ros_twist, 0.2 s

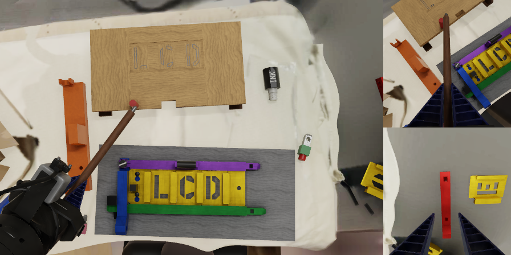R 419 -461 70, 14 -1 -99, 26 -97 4, 44. L 265 185 122, 49 -32 -81, -54 -84 -1, 14. Camera 304 1 749, 10 -3 -100, 0 -100 3

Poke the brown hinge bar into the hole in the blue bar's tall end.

right_twist: {linear: {x: 0.000, y: 0.000, z: 0.000}, angular: {x: 0.00, y: 0.00, z: 0.00}}
right_gripper: {position: 0.044}
left_twist: {linear: {x: -0.067, y: -0.118, z: 0.003}, angular: {x: -0.03, y: 0.05, z: -0.69}}
left_gripper: {position: 0.000}
